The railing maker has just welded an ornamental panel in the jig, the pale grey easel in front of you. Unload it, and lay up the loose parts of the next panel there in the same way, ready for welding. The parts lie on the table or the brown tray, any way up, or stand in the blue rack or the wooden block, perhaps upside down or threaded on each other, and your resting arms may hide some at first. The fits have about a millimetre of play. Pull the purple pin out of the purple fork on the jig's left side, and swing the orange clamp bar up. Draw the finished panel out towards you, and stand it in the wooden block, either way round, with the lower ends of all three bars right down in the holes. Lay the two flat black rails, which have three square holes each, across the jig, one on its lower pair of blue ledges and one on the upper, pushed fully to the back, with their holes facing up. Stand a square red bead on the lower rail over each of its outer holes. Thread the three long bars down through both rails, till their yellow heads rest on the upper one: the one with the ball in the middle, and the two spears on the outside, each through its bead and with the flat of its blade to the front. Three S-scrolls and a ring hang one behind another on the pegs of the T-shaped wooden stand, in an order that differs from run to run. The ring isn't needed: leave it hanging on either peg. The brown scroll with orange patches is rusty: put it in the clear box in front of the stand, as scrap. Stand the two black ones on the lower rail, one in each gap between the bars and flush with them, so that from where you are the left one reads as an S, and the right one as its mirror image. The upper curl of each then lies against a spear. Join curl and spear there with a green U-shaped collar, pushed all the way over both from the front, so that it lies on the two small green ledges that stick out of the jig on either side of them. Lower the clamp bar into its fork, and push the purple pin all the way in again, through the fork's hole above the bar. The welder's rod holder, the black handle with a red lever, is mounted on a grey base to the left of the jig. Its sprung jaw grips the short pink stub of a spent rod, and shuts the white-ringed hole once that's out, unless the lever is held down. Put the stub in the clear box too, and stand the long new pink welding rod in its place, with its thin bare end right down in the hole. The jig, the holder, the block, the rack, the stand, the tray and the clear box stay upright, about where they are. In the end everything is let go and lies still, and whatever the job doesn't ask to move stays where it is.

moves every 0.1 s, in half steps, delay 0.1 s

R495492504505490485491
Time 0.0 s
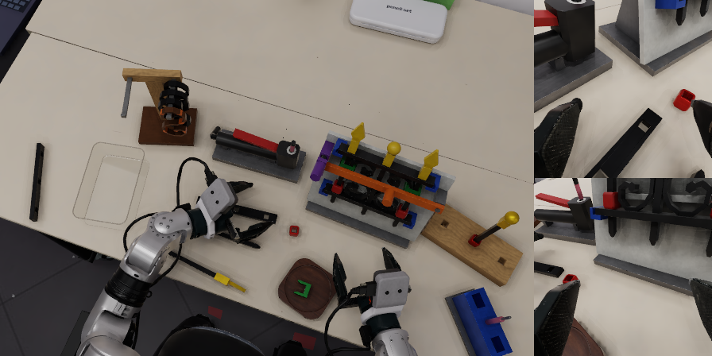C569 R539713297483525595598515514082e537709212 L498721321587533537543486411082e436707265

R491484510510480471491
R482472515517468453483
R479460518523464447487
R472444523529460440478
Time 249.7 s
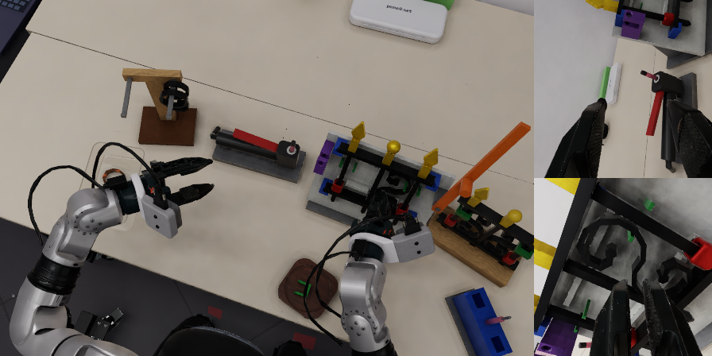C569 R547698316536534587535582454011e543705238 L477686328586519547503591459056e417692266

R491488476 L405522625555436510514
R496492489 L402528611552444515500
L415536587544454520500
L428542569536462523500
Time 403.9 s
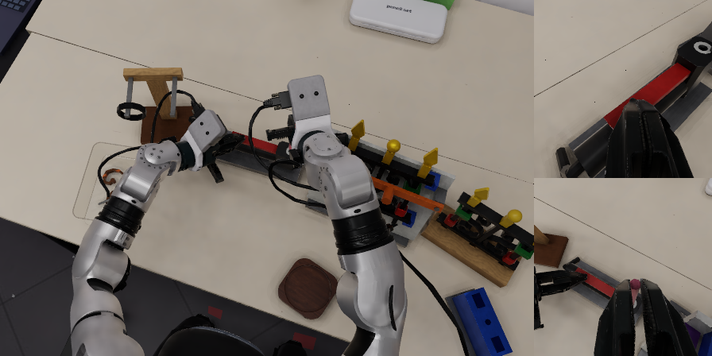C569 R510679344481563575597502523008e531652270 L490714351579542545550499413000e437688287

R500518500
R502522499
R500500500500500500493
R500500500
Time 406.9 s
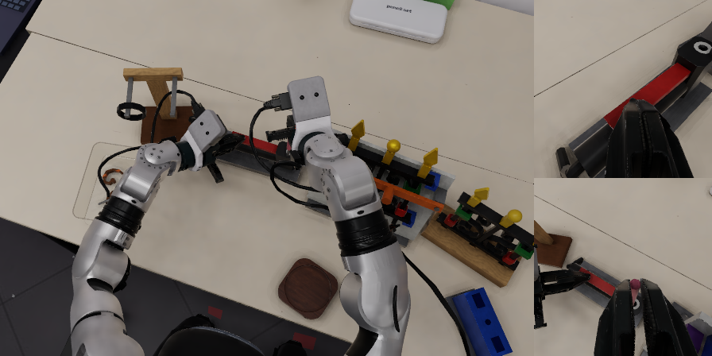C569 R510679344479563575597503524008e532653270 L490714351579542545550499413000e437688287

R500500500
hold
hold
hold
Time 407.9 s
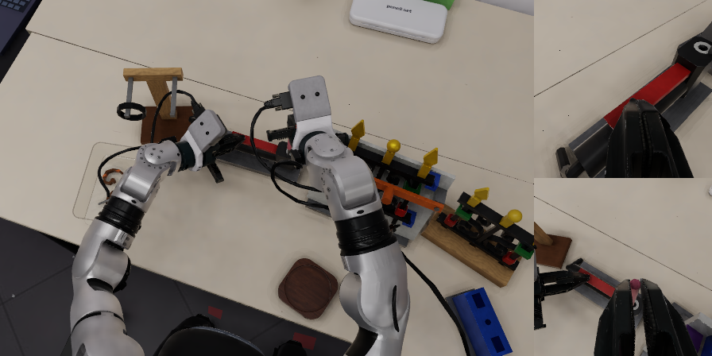C569 R510679344479563575597503524008e531652270 L490714351579542545550499413000e437688287

R501488497499500498493
R504494499499502498493
R505500496
R505500496497502499493
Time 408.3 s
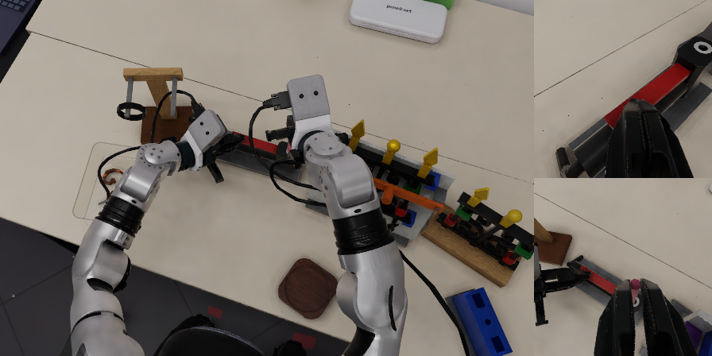C569 R510679343480565573597502524008e530651270 L490714351579542545550499413000e437688287

R501496497
hold
R501494502
R499492503
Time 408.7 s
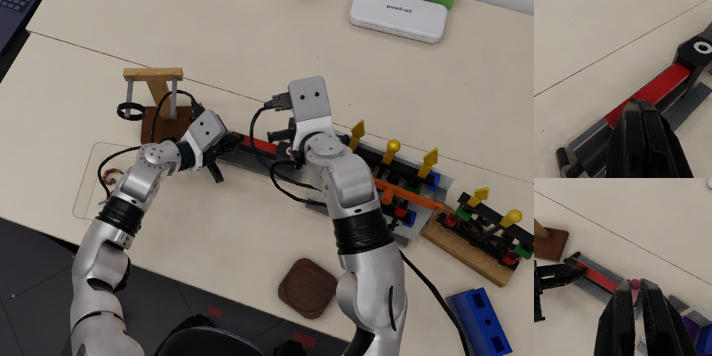C569 R511680343481566573597502523008e530651270 L490714351579542545550499413000e437688287

R499492503
R499492503
R501492502
R501492502
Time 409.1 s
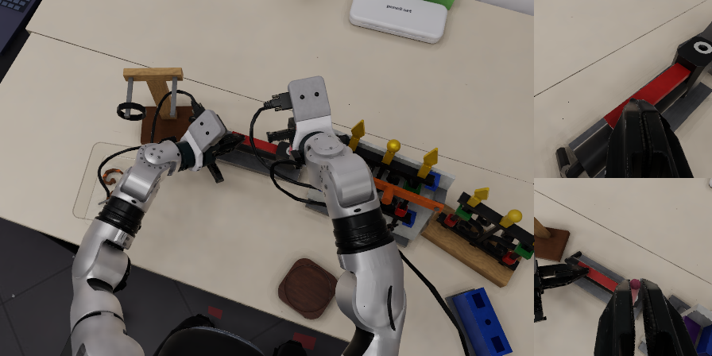C569 R511680343481566572597503524008e530651270 L490714351579542545550499413000e437688287

R501492502
R501492502
R501492502
R501492502
R501492502
R501494502
R501494502
R499496503
hold
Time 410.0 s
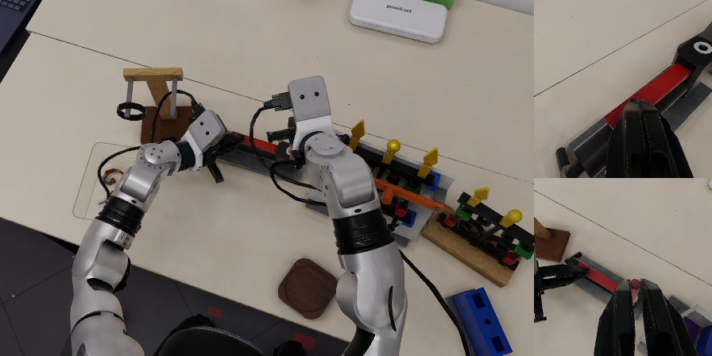C569 R511679343481566573597503523008e530651270 L490714351579542545550499413000e437688287

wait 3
R500500500499500503493
R502500499494500502493
R500506500
R509514501496502501493
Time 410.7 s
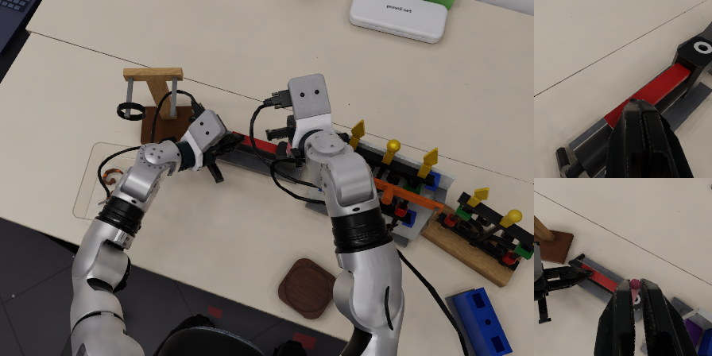C569 R510678343479566572597504524008e529651270 L490714351579542545550499413000e437688287

R509518501
R504518500
R502514499
R502514499
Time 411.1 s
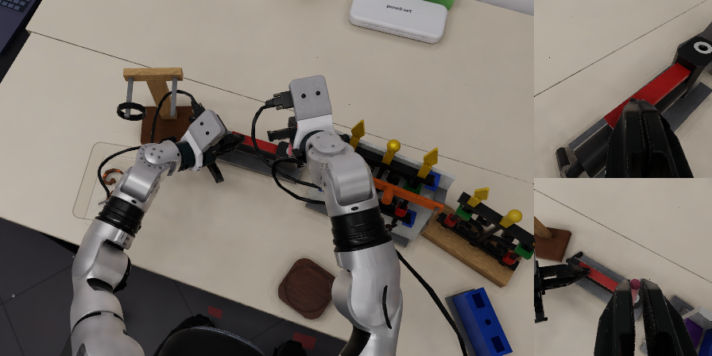C569 R511681343480567572597504524008e529651270 L490714351579542545550499413000e437688287

R500516500
R500516500
R502516499
R502514499
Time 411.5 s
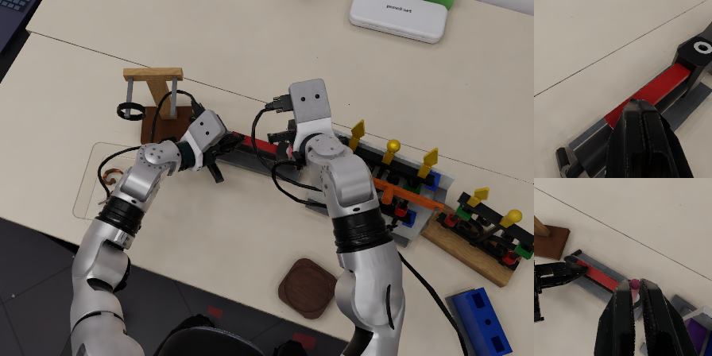C569 R511683343479567571597505524008e530653271 L490714351579542545550499413000e437688287

R500514500
R500514500
R502510499
R502504499
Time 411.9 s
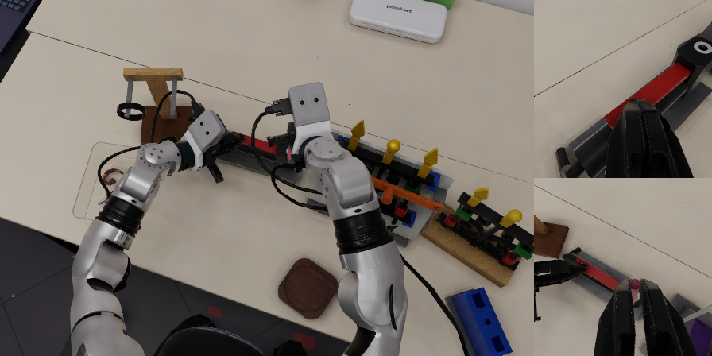C569 R510685343479567571597505524008e531654271 L490714351579542545550499413000e437688287

hold
hold
hold
hold
hold
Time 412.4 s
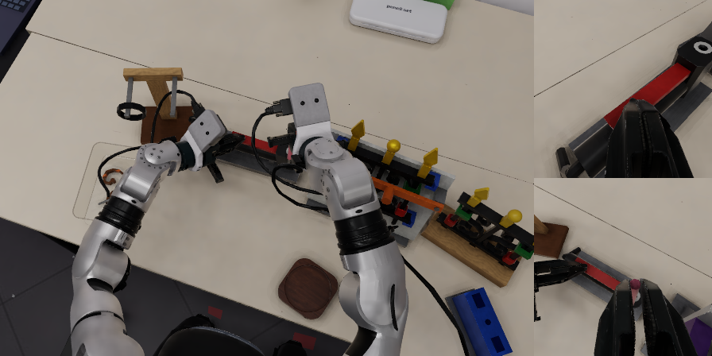C569 R511685343479567572597505524008e531655271 L490714351579542545550499413000e437688287

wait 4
R498490501501500497493
R497478499
R499470498
R499468496
